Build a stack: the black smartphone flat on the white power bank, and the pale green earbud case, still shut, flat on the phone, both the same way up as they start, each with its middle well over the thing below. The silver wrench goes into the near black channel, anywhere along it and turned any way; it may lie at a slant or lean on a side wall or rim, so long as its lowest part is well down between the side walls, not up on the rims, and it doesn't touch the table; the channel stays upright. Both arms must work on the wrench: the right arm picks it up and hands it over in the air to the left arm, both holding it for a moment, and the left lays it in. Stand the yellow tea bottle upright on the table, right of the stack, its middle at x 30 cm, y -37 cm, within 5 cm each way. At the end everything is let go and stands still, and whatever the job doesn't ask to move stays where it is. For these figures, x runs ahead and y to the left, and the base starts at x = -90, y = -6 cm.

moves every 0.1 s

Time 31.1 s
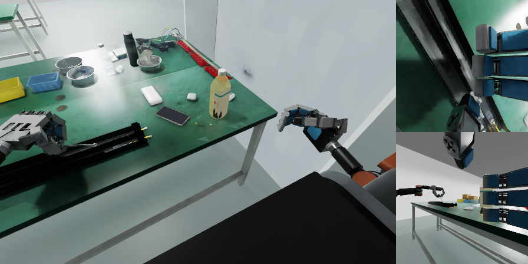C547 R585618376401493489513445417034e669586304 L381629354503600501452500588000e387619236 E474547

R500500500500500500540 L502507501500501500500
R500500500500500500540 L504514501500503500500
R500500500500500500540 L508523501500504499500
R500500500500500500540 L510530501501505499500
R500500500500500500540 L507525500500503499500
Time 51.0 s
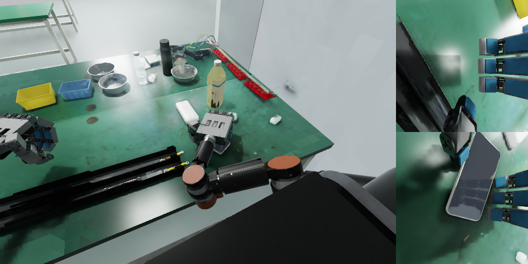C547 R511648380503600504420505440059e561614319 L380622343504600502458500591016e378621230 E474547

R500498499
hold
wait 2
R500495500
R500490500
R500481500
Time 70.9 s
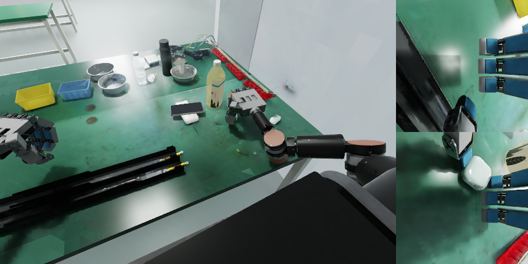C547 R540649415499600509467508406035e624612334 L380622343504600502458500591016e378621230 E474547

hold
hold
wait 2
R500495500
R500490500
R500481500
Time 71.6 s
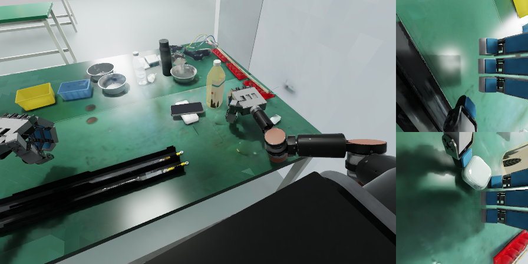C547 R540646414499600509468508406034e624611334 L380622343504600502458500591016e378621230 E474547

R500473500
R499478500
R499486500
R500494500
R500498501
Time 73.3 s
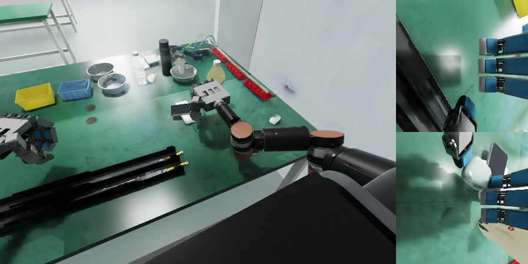C547 R497635408498600508485508401034e595609341 L380622342504600502458500591016e378621230 E474547

R458497549501492500500
R473503546501495499500
R481508535501496499500
R491513518
R499513505e491507493
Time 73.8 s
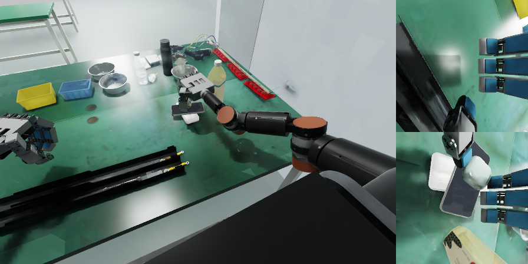C547 R486639425497600509494509401034e581601344 L380622343504600502458500591016e378621230 E474547

R500508499e497508494
R500503499
hold
hold
hold
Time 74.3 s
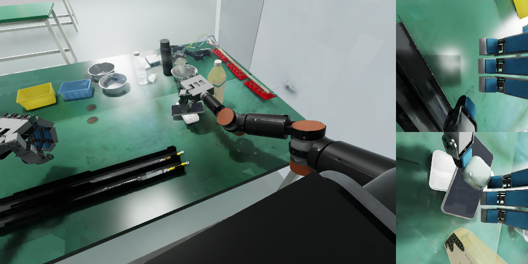C547 R486641425497600509494509401034e580602343 L380622343504600502458500591016e378621230 E474547

R500500500500500500535
R500500500500500500535
R500500500500500500515
hold
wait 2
R500492498
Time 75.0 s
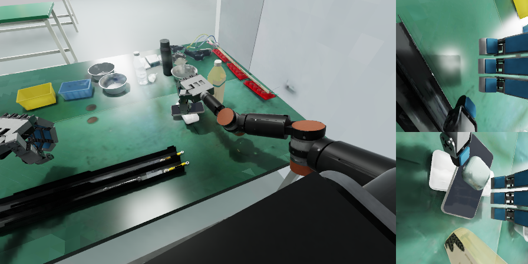C547 R486640424498600509494509401063e581602343 L380622343504600502458500591016e378621230 E474547

R500485497
R502472490
R506462484
R513474463
R519487444e528528485
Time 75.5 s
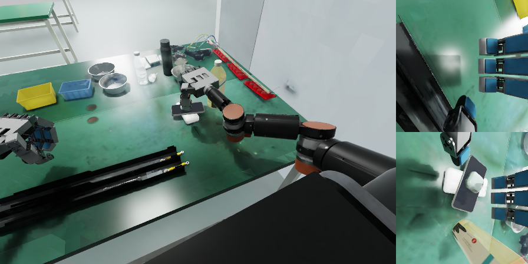C547 R490627412498599510493510401065e589605343 L380622343504600502458500591016e378621230 E474547

R520493443e524528482
R518494448
R512496464
R507498478
R503499490
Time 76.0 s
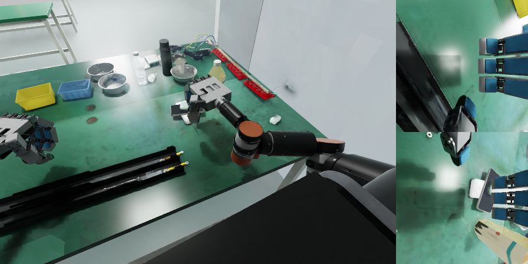C547 R497624392497600509493509401065e597614337 L380622343504600502458500591016e378621230 E474547

R501500498
hold
hold
hold
hold
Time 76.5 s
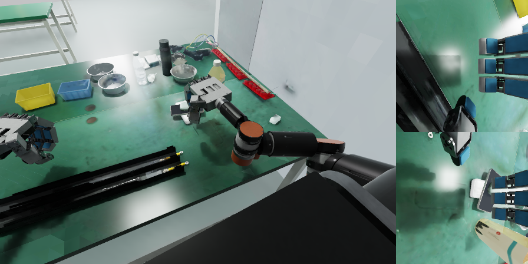C547 R498624392497600509493509401065e597614337 L380622343504600502458500591016e378621230 E474547

hold
hold
hold
hold
hold
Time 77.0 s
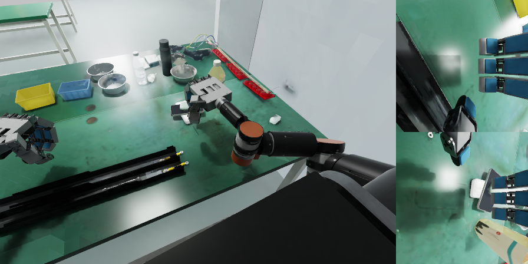C547 R498624392497600509493509401065e597614337 L380622343504600502458500591016e378621230 E474547

hold
hold
hold
hold
hold
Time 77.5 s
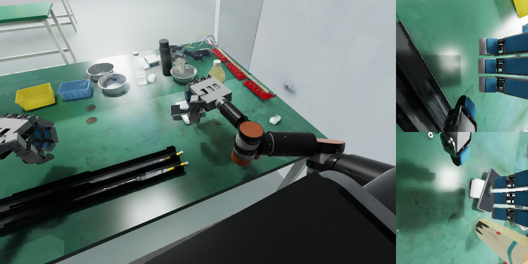C547 R498624392497600509493509401065e597614337 L380622343504600502458500591016e378621230 E474547

done
